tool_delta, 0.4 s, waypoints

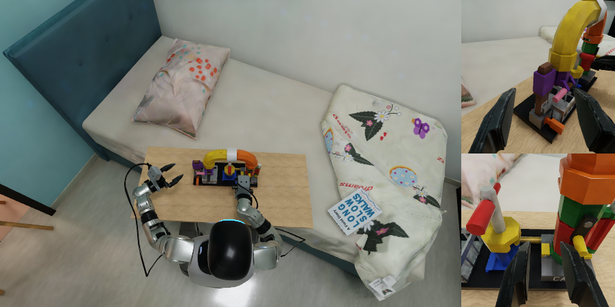R 72 1028 450, 1 26 96, 100 0 -1, 31. L -208 962 447, 78 0 62, 62 0 -78, 60. Camera 1226, 2 87 48, 100 -2 0

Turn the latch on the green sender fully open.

R501512499500500501501 L500500500500500500499
